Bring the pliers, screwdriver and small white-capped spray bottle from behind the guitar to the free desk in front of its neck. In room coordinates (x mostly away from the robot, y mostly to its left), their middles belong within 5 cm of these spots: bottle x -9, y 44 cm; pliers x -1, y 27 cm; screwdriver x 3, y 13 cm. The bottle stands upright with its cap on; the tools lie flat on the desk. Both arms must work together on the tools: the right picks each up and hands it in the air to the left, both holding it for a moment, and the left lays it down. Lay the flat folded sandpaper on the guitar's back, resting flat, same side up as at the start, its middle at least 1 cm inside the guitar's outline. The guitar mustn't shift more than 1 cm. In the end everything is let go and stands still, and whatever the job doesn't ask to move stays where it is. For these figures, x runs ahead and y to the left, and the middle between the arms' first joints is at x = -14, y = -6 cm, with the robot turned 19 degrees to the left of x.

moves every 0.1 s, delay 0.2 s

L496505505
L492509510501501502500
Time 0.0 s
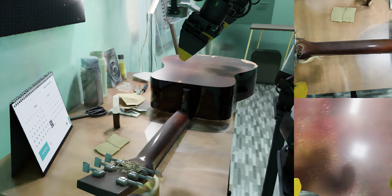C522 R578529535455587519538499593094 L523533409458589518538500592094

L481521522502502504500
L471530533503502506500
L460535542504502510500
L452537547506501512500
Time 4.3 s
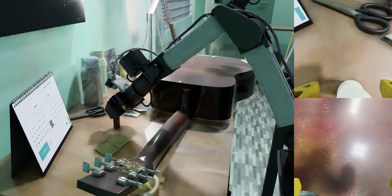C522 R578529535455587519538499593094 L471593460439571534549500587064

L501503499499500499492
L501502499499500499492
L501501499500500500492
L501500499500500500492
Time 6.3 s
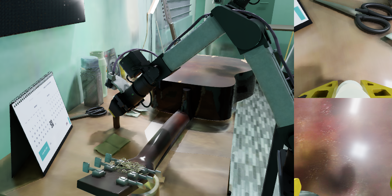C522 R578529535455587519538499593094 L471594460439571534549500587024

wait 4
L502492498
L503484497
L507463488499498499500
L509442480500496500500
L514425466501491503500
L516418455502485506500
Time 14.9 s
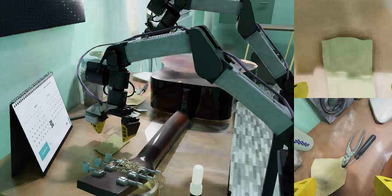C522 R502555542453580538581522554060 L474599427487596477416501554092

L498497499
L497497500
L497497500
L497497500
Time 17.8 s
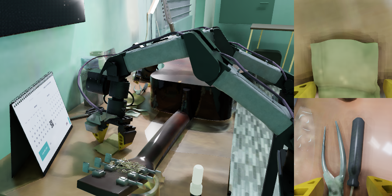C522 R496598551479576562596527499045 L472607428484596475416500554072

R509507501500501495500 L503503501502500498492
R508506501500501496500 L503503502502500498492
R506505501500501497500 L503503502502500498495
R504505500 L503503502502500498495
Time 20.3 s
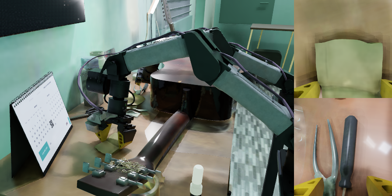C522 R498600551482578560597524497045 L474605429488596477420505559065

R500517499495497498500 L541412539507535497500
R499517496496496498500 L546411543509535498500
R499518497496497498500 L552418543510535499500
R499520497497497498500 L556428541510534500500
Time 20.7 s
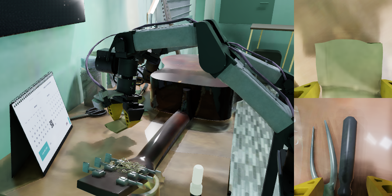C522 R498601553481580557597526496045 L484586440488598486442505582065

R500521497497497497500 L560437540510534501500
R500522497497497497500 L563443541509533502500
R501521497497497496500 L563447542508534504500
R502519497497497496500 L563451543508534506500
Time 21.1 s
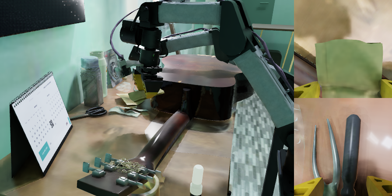C522 R497602553480580557596527497045 L502570454489599498472499596065

R501516497497497497500 L565457541506535508500
R501512497497497498500 L565460539506536510500
R501511497497497498495 L564469539506538512500
R501512497497497498495 L560476539506540514500
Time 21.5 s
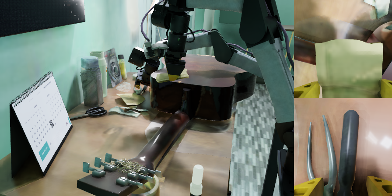C522 R497604553481580557597526497045 L525562468488599505509496600065

R502511497497498497492 L547492533506540515500
R503511498497499497492 L534504529506539516500
R503510498498499498492 L514510522506531515500
R503509499498500498492 L499509519507524513500
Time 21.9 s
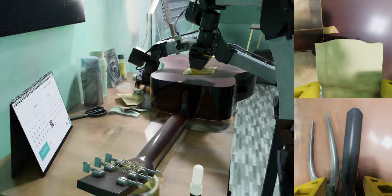C522 R496605552480580556597526498034 L548565478487599510549498587065

R503509499498500498492 L490501517508515511500
R503508498498500498492 L490499515506510508500
R504508499499500498492 L491498512504506506500
R505508499499500497492 L493498509503504504500
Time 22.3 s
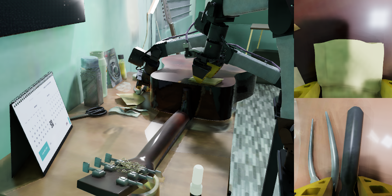C522 R496605552479581555596527499023 L549571480483598514564500577066

R506508498499500496492 L493497508503503504500
R506508498499500496492 L494497507502502503500
R506508498499500497495 L494497506502502503500
R505508499499500497495 L494497506502502503500
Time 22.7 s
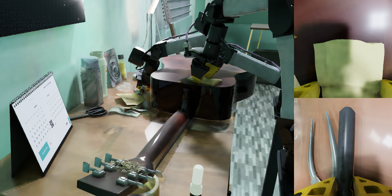C522 R495605552478581555596527499017 L548571481482597515566500575065

R504507499499500497506 L494497506502502503500
R505508498499500497500 L495497506502502503500
R504507499 L495497505502501503500
R504507499 L496498504
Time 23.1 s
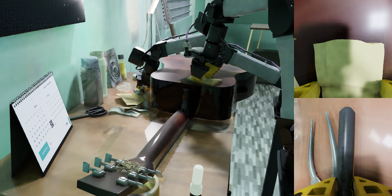C522 R495605552478581555596527499017 L548571482482597516567500575065

R504507498 L496498504
R504507499 L496498503
R504507499 L496498502
R504507499 L497498501
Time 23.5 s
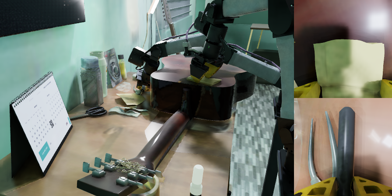C522 R495605552478581555596527499017 L548571482481597517567500574065

R504507499 L498498501
R504507499 L498499500
R504507499
R504507499
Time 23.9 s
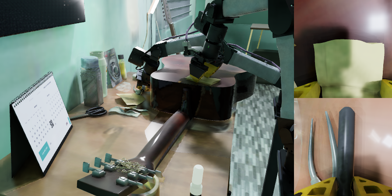C522 R495605552478581555596527499017 L547571483480596518567500574065

R504507499
R504507499
R504507499
R504507499
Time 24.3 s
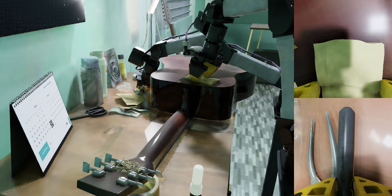C522 R495605552478581555596527499017 L547571483479596518567500574065

R504507498 L502500499499500499519
R504507498 L502500499499500499519
R504507499 L502500499499500499512
R504507499 L503499499
R504507499 L503499499
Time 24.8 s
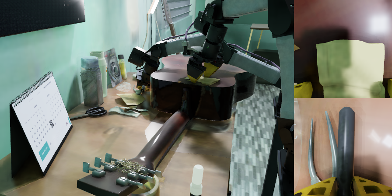C522 R495605552478581555596527499017 L546571483478596517567502574083

R504507499 L503499499
R504503498500500498500 L502492498502500498500
R504499498501500498500 L503485498505500498500
R504489497502500499500 L502473497512498491500
R504478495503501499500 L502460496520496485500
R502466494503500502500 L497450491530493475495
R500454494503500505500 L494444490537491468495
R497443495501500508500 L495448487543491465490
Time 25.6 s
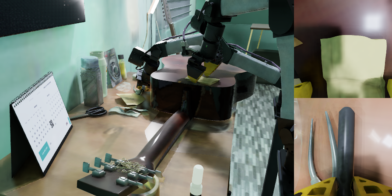C522 R496605552479581555596526498017 L545566480489596526562487577082

R494431494500499512500 L498455487546492463490
R489418493498498517500 L502460489549493466490
R485406493497497521500 L500455493553492470490
R484393492496496525500 L499452498552492476490
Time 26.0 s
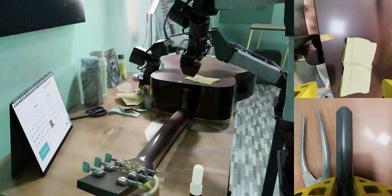C522 R498603550480584551597524499017 L538557471511580559534441573068

R485388490495495526500 L497448500550492481490
R493383487494493526500 L496449504544494487491
R501379485493491525500 L497451505539495490495
R514379479495487521500 L497454506533496493500
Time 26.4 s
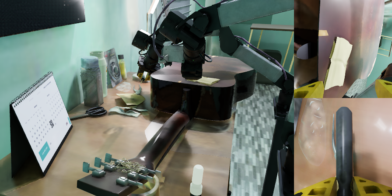C522 R495585545466585541593537501017 L536553467514547587503412547054

R523380473497484518500 L498457506530497495500
R535390464500480515500 L499459507526498497500
R542398459501477514500 L500461507524498498500
R549410452502473516500 L502462506520499501500
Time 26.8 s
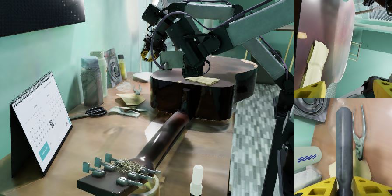C522 R501560538452583527587548508017 L535549469510523597486404525052

R549414449502471520500 L505465505517501503500
R549424443499469526500 L505470502513502505500
R544428439497467533500 L507477501509503506500
R540439435491467538500 L508483500506503506500
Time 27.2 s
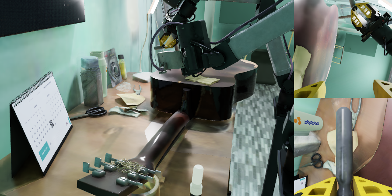C522 R521547524445583508582552525017 L533544470506510599481402511052

R536446432485468542500 L508488500504503505500
R529454431478470544500 L509489500504504505500
R525458431473472544500 L508490500503503505500
R518458437470476542500 L507491499503503505500
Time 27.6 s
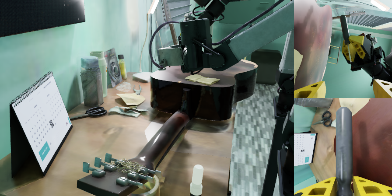C522 R538546504432569475561572533017 L533542471506507600482402508052

R515455442468480540500 L505493499502502504500
R510449449471483537500 L503496499
R509444454473486535500
R506439465480490532500
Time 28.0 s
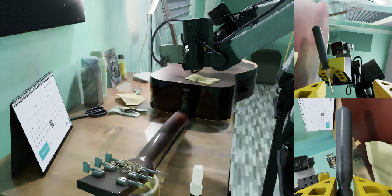C522 R546554487427541445543590511017 L535539470508505600486401506052

R505438474486493530500
R503438486492496527500
R503443492497498524500
R503450496499499521500
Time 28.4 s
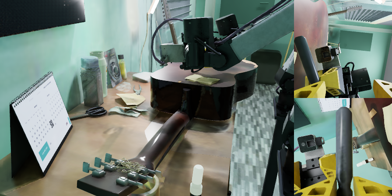C522 R547551478428521434532595495017 L535539470509504600486401506052

R504456496501500518500
R505459497501500517500
R505461497502500517500
R504465498502500516500
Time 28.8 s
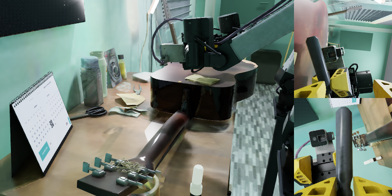C522 R546547478428516433528596493017 L535539470509504600487401506052

R502474498502500512500
R500485499501500507500
R499493500501501503500
R499496501
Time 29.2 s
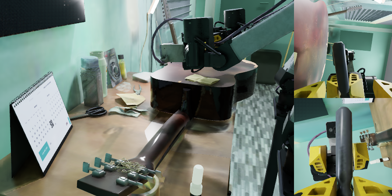C522 R547539477427508433516599495017 L535539470509504600487401506052

R499497501
R499497501
R499498501
R499498501
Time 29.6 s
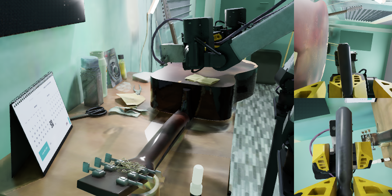C522 R548539477427507432515599495017 L535540470509505600487401506052

R499498501
hold
hold
hold
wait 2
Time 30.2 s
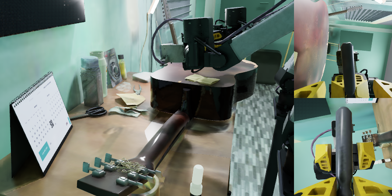C522 R547538477426507433515599495017 L535540470509505600487401506052

hold
hold
hold
L499500504500499499500
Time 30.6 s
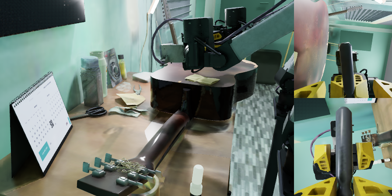C522 R547538477426508433515599495017 L535540470509505600487401506052

L499501509499499498500
L500502519499499497495
L499503528499498495495
L497503531499498495490
L493500531500497497490
L491494523501497499494
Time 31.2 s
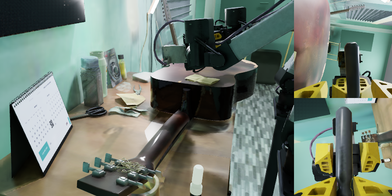C522 R547538477426508433515599495017 L537543477510507599482402509045

L491492517502497501500
L493493510
L493492507
L494492506502499501495
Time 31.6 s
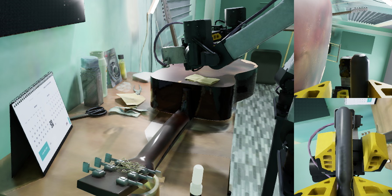C522 R547538477426508434515599495017 L537543482508508599481402509039

L495492506502500501495
L495492505502500501490
L496494505502500500490
L497495504501500500490
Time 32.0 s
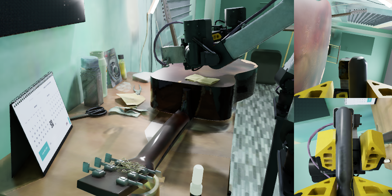C522 R547539477426508434515599495017 L536543482507507600481402508031

L498497503501500500490
L499498502500500500490
L500500501500500500490
L500501500500500500491
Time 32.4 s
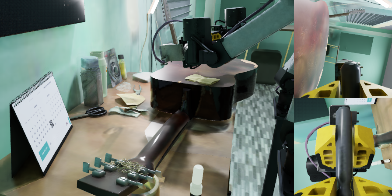C522 R547538478426508434515599495017 L535541483507506600482402507018

L500501500500500500495
L500501500500500500495
L500501500500500500495
L500501500500500500505
